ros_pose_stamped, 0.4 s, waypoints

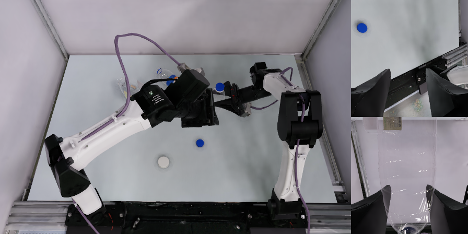R 398 -112 146, -3 89 -46, -100 -4 -1, 52. L 224 -63 282, 44 -53 -73, -20 -85 49, 47. Camera -175 16 959, 52 2 -86, 1 -100 -2
right_pose: {position: {x: 0.3982, y: -0.1118, z: 0.1455}, orientation: {x: -0.616, y: 0.592, z: 0.372, w: 0.363}}
right_gripper: {position: 0.0518}
left_pose: {position: {x: 0.2242, y: -0.0634, z: 0.2823}, orientation: {x: 0.928, y: -0.036, z: 0.248, w: 0.274}}
left_gripper: {position: 0.0474}

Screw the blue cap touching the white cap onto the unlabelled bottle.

right_pose: {position: {x: 0.3976, y: -0.1100, z: 0.1292}, orientation: {x: -0.608, y: 0.590, z: 0.385, w: 0.366}}
right_gripper: {position: 0.0106}
left_pose: {position: {x: 0.2258, y: -0.0627, z: 0.2816}, orientation: {x: 0.928, y: -0.039, z: 0.249, w: 0.274}}
left_gripper: {position: 0.0477}
